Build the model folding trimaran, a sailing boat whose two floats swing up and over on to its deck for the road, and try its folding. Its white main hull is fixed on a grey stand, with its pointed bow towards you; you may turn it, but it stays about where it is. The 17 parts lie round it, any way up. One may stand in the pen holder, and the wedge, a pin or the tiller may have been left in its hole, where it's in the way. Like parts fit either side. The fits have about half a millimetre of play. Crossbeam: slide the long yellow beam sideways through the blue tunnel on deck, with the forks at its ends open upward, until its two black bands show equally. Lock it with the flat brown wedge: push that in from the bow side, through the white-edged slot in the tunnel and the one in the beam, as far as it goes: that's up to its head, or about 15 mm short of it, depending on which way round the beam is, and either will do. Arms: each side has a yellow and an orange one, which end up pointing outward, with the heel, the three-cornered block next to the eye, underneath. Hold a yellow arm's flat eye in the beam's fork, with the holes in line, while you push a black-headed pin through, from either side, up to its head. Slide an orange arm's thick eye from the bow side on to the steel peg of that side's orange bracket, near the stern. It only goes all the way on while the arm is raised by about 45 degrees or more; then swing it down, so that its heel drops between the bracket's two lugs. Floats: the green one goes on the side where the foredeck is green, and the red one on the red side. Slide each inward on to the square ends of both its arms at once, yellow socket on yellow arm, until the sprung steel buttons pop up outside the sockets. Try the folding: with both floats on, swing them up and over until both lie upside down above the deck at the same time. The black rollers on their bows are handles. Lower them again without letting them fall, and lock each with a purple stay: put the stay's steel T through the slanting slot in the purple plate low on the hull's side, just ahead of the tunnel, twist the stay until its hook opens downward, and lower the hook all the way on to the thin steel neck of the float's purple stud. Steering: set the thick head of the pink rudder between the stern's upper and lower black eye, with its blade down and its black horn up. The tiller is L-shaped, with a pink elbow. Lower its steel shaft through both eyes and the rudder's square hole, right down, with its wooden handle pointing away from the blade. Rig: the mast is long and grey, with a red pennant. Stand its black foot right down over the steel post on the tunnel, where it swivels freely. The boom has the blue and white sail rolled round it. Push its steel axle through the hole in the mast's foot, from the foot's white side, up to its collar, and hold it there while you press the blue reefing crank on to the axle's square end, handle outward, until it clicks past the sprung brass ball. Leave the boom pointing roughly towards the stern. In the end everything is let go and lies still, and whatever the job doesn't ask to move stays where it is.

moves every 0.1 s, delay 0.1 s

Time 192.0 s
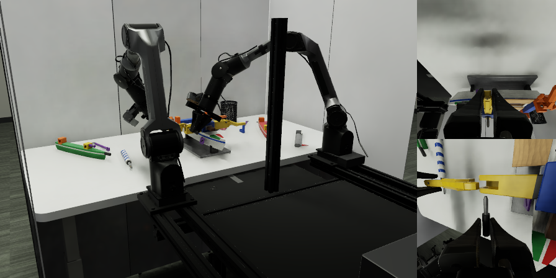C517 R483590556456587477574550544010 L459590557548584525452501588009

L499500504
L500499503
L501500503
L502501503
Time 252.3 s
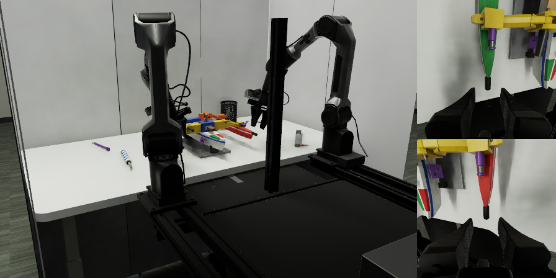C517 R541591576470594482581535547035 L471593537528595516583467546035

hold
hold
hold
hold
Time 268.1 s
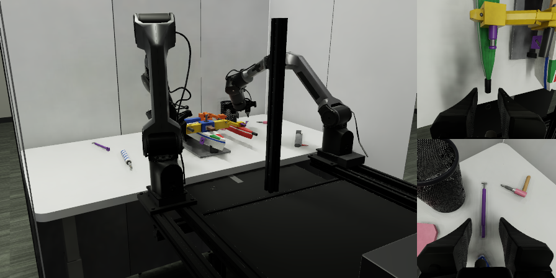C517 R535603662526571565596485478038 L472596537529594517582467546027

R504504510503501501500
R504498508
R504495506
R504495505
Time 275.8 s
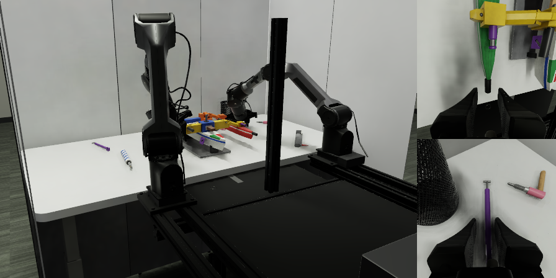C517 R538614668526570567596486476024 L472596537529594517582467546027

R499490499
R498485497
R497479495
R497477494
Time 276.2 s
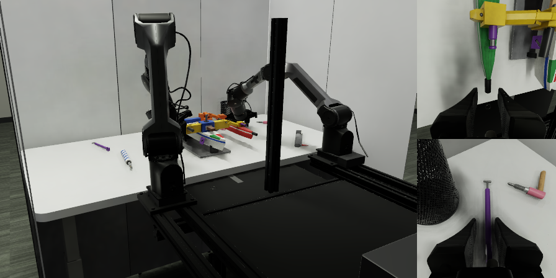C517 R538614667526570566596486477024 L472596537529594517582467546027

R497475494
R498477496
R499481497
R501484498
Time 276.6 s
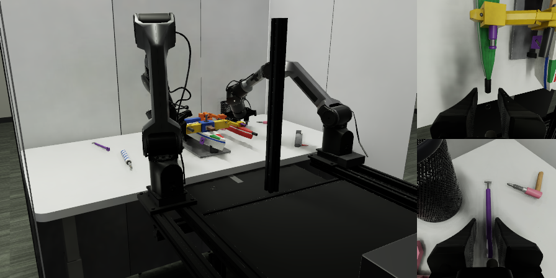C517 R537611666526571566596486477024 L472596537529594517582467546027

R501485499
R501484499
R500484499
R501484499
R500484499
R500484499
R500484500
R500484500
R500484500
R500484500
R500484500
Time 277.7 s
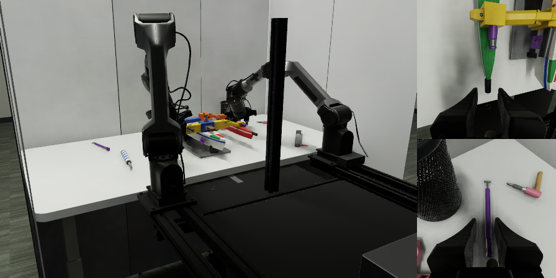C517 R537611666526571566596486477024 L472596537529594517582467546027

R500486500
R499488500
R499489499
R499489500
R499489500
R500489500
R500489500
R500489500
R500490500
R500490500
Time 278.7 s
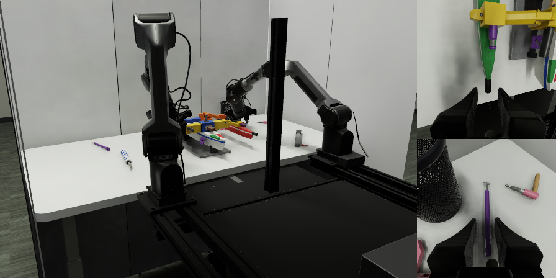C517 R538609666527570566596486476024 L472596537529594517582467546027

R500492499
R500494499
R500494499
R500494499
R501497500501500500496
R501500501
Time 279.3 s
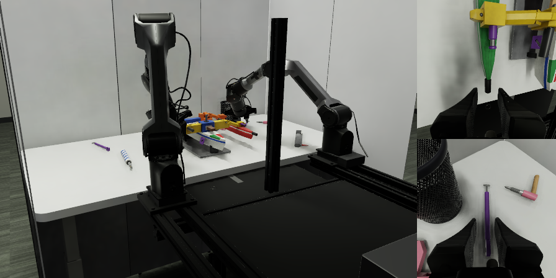C517 R537609666527570566596486476023 L472596537529594517582467546027

R501500501
R501502503
R502504503
R502507504
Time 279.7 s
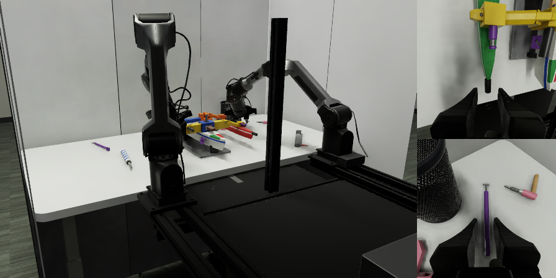C517 R538609666527570566596486476021 L472596537529594517582467546027

R501506503
R502507503
R503508504
R504507504
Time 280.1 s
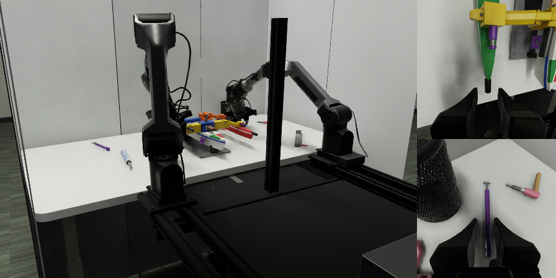C517 R537611666526570566596486477021 L472596537529594517582467546027

R504508504
R504507504
R504505504
R503503503
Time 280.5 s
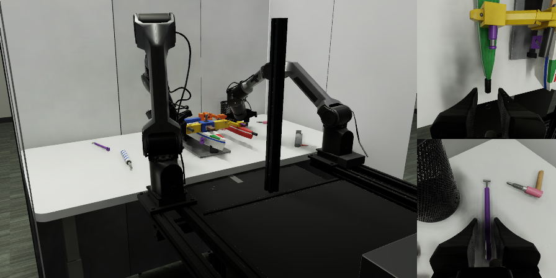C517 R538613666526570566596486477021 L472596537529594517582467546027

R503502503
R502501503
R502501503
R502501503
R502501503
R502501503
R502501502
R501500501
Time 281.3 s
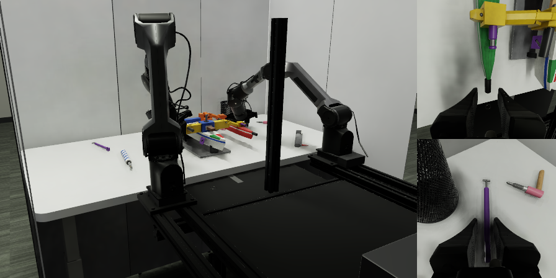C517 R539613667526570567596486477021 L472596537529594517582467546027

hold
hold
hold
R500501500
R500501501
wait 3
R500501501
R500501501500499500479
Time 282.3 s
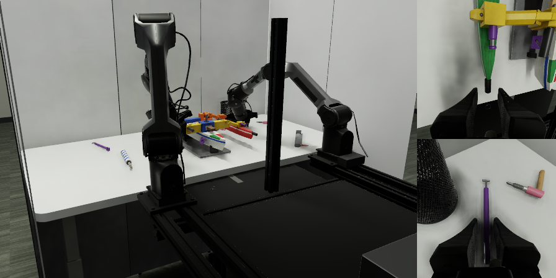C517 R539614667526570567596486477021 L472596537529594517582467546027

R500501501500499500479
R500500500500500500492
R500501499500500500493
R500501499500500500493
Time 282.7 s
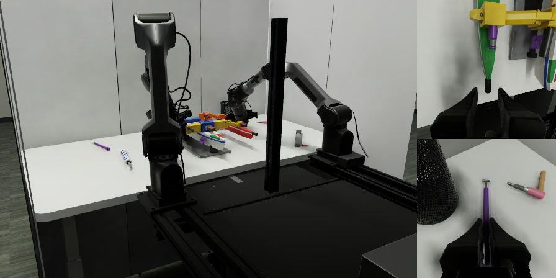C517 R539614667526570567596486477008 L472596537529594517582467546027

hold
hold
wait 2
R503496500499501499492 L498493499
R505491500 L495486498499500500500
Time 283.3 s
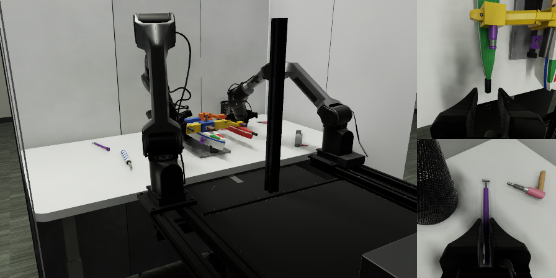C517 R539614668526570567596487477008 L472595537529594517582466546027

R511478494493499496492 L489477509505502506500
R517465487488498493492 L484473520512504513500
R514455468480489488492 L488475539522508519500
R508453451474481484492 L496479553530512522500
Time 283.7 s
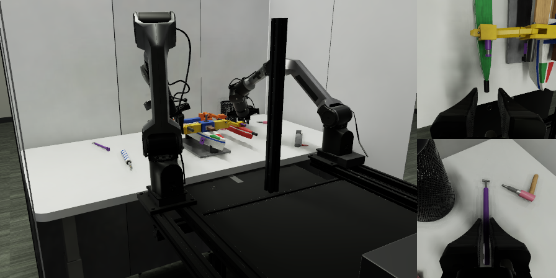C517 R542606664527575560596478483008 L468588542521595524587471539027

R495453443471471488492 L508481562536515522500
R483453441470466494492 L518479563538517521500
R470449445473461502492 L533482553537520518500
R463445448477458508492 L544485544536522516500
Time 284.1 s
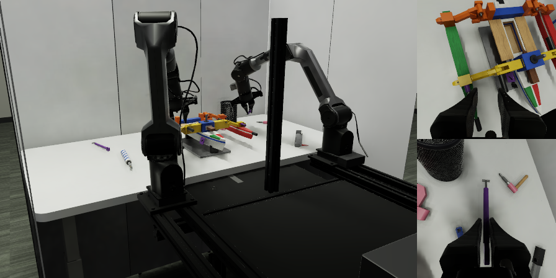C517 R539591647517589542593471524008 L473581562508581558598482512027

R459442450482455512492 L557490530534525512500
R457439452487454516492 L566491522532527510500
R459443448490454517492 L572498508528528506500
R463449443492454517492 L574503498524528503500
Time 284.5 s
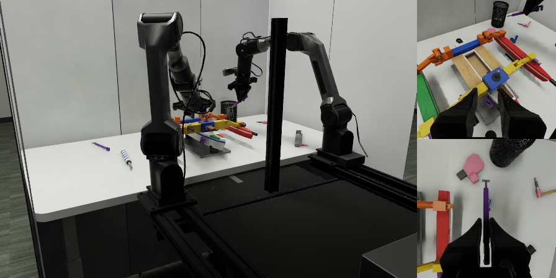C517 R527574632487596525572492569008 L492578571519559579598494480027

R472466432491455516492 L572512485519527501500
R480483421488455513492 L570517477515527499500
R492504415485460510492 L559516473512524498500
R501516413483465507492 L549514473509521497500
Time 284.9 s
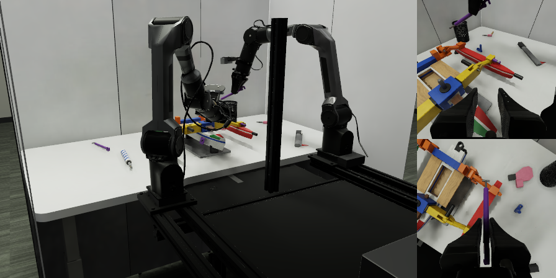C517 R522567610467594501534511594008 L515583565542545579588501452027

R507519418483472506492 L535509478507515497500
R509517424484476505492 L525506483504510497500
R511518444487484502492 L514503489503506498500
R512522460489490498492 L508502494502503499500
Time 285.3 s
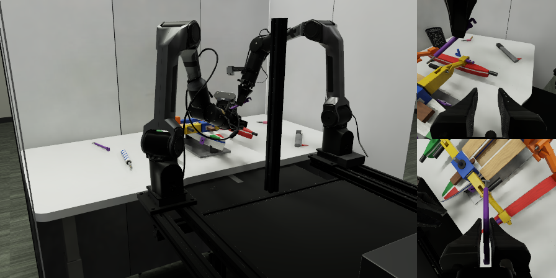C517 R527576585467591474508530595008 L523585560553540575581502442027

R505526481491493497492 L505501496
R498531493492494496492 L504502496
R495536496492494495492 L503502496
R491531497493496497492 L503502497
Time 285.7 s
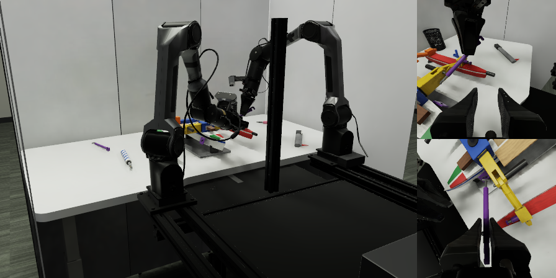C517 R528585583474590466506537593008 L524585560553540575581502441027

R488519497496497500492 L503502497
R486511497498498502492 L503502497
R486503497500498503492 L503501497
R488499499500498504492 L503501497
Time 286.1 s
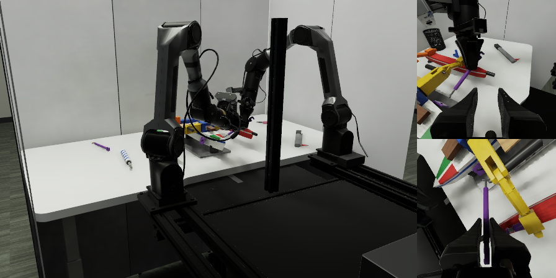C517 R528592582477590462505540591008 L524585560554539575581502441027

R490496500500499504492 L502501497
R491496500500499504492 L501502497
R491496500500499503492 L501502497
R492496500500499503492 L501501498
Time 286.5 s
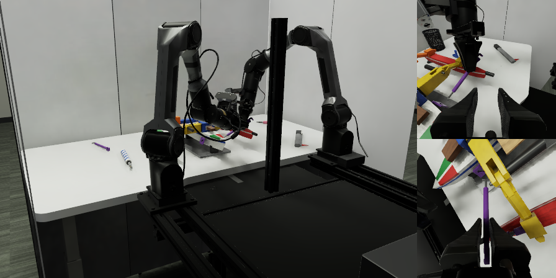C517 R527592582477589462505540591008 L524585560554539575581502441027

R492496500500499503492 L501501498
R492496500500499503492 L501501498
R492496500500499503492 L501501498
R492496500500499503492 L501501498
R492496499500499503492 L501501498
R492496500500499503492 L502501498
R494496499 L501501499
R495497499
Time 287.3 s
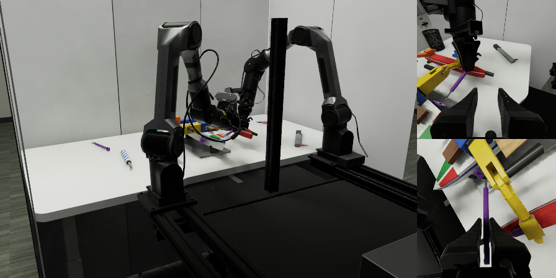C517 R526592582476589462504540591008 L524585560554539574580502441027

R495497499
R495497499
R495497499
R495497499
R495497499
R496498499
R497499499
hold
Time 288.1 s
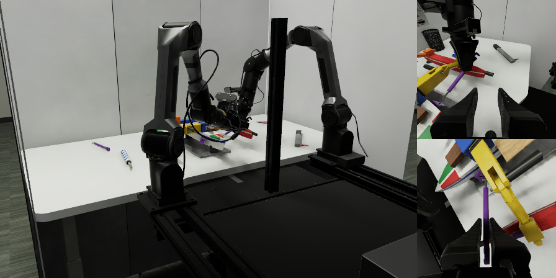C517 R525591582475589462503540591008 L525585559554539574580502441027

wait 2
R499499499501500500492
R499499499502499500492
R499499499503499500492
R499499499504499500492
R499500499503499500492
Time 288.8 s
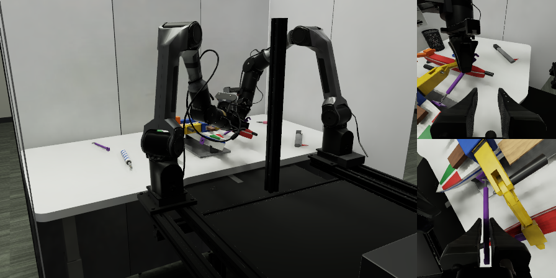C517 R524591581475589462502539592008 L525585559554539574580502441027

R500500499
hold
hold
hold
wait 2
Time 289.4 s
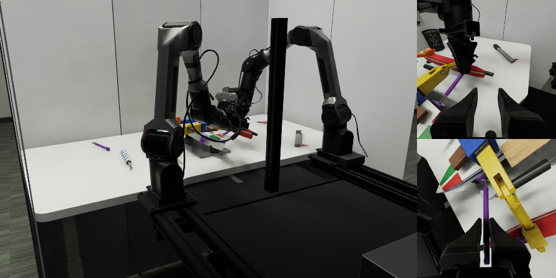C517 R524591581475590463500538592008 L525585559554539574580502441027

hold
hold
hold
hold
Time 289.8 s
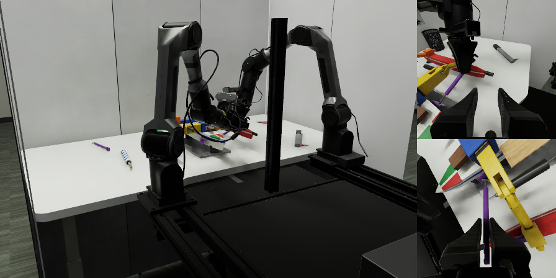C517 R524591581475590464501537593008 L525585559554539574580502441027

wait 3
R500500500501500500492
hold
R500500500
R500500500
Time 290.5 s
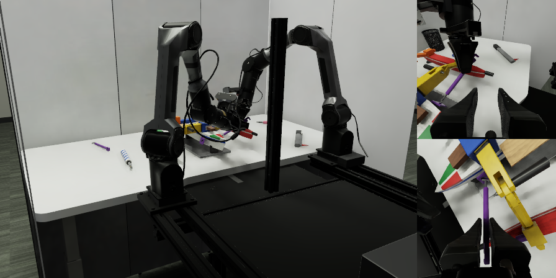C517 R524591581476590465501537593008 L524585559554539574580502441027

R501500500501500500492
hold
hold
hold
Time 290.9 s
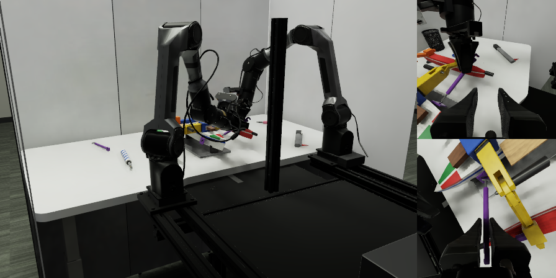C517 R524591581476591465501536593008 L524585559554539574580502441027

hold
R500500500500500500507
hold
R498500500
R496501499
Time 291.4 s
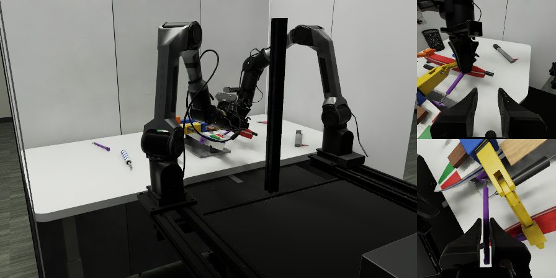C517 R524591581476591465501536593009 L524585559554539574580502441027

R494502497
R492503497
R494503498
R493503498
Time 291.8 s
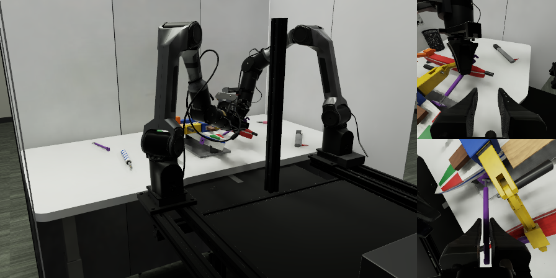C517 R523591580476591466502535594009 L524585559554539574580502441027

R492504497
R492503497
R494502498
R495502499
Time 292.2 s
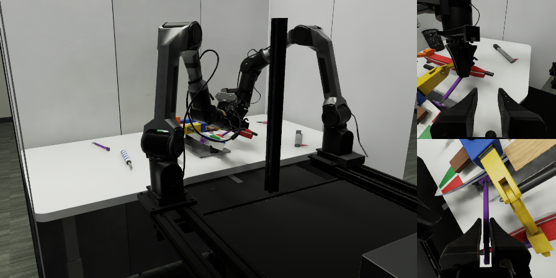C517 R522592579476591466501535594009 L524585559554539574580502441027

R496502500
R496502500
R497502500
R497502500
R497502500
R497502500
R497502500
R497501500
R498501500
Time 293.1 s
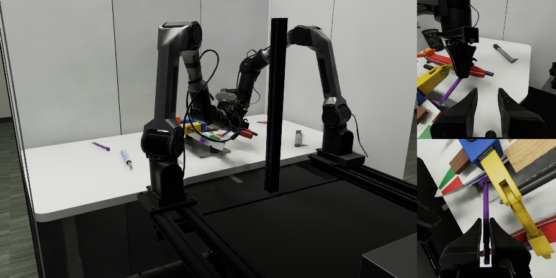C517 R521592579476591466501535594009 L524585559554539574580502441027

hold
hold
hold
hold
hold
hold
R499499499
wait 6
R500500500502497501490
R500501501505495502492
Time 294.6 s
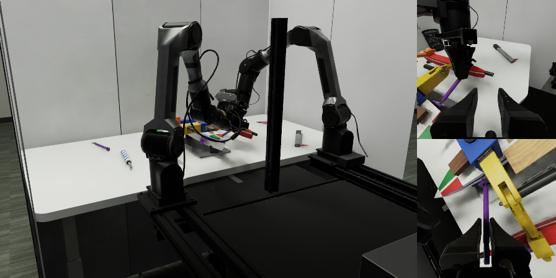C517 R521592579476591466501535594008 L524585559554539574580502441027

R500501503508491503492
R500501504510487505492
R501501504511485505492
R501501504512485505492
